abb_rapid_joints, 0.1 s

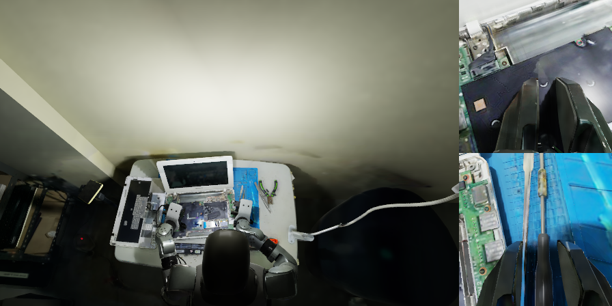R joints -32 -15 45 -3 68 18 -61, 283 -33 17, 68 3 -73, -14 -98 -16, 24. L joints -3 16 21 -15 8 39 -43, 268 224 24, 74 -25 -63, -32 -95 -1, 12. Camera 13 -5 1187, 42 3 -91, 4 -100 -1
T_ROB_R: MoveAbsJ [-31.9,-15.1,45.3,-3.0,68.2,17.7,-60.8], vmax, fine, tool0;
T_ROB_R: g_MoveTo 23.7;
T_ROB_L: MoveAbsJ [-3.3,16.2,21.1,-15.0,7.8,38.6,-43.4], vmax, fine, tool0;
T_ROB_L: g_MoveTo 12.0;

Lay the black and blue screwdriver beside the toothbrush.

T_ROB_R: MoveAbsJ [-31.5,-14.7,45.9,-0.8,67.3,16.7,-59.1], vmax, fine, tool0;
T_ROB_R: g_MoveTo 9.0;
T_ROB_L: MoveAbsJ [-3.6,16.0,20.5,-15.2,8.3,41.0,-43.1], vmax, fine, tool0;
T_ROB_L: g_MoveTo 11.6;
